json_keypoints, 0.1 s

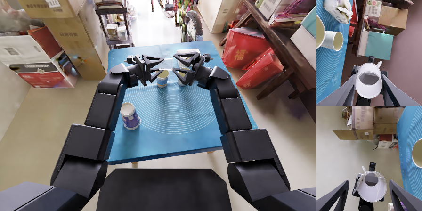R 633 -41 201, 51 86 1, 0 1 -100, 67. L 630 17 196, 49 -87 -9, 17 -1 98, 42. Base. Camera 219 25 588, 50 0 -86, 0 -100 0
{"right": {"points": [571.3, -144.1, 199.6, 632.7, -41.8, 244.9, 633.0, -40.5, 157.9]}, "left": {"points": [572.0, 121.2, 207.3, 635.6, 16.7, 226.7, 624.9, 17.0, 166.1]}, "base": [0.0, 0.0, 0.000]}

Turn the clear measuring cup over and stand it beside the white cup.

{"right": {"points": [570.1, -132.2, 198.5, 631.2, -30.1, 242.1, 631.7, -28.1, 160.7]}, "left": {"points": [572.0, 121.2, 207.3, 635.4, 16.6, 225.7, 625.0, 17.0, 166.9]}}
